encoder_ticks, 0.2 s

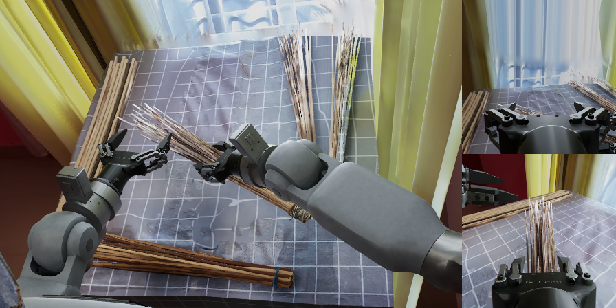R joints -29 63 -38 86 41 -22 -6, 539 118 61, 46 73 -50, 84 -54 0, 57. L joints 86 -79 -33 -117 -12 25 5, 536 209 159, 95 -16 -26, -16 -99 3, 102. Camera -11 -189 858, 55 25 -79, 13 -97 -21
1721,2769,1615,3022,2517,1796,1975,57,3022,1153,1668,721,1913,2330,2104,102

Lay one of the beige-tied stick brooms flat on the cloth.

1720,2770,1574,3006,2488,1845,1930,15,3022,1153,1668,721,1913,2330,2104,102
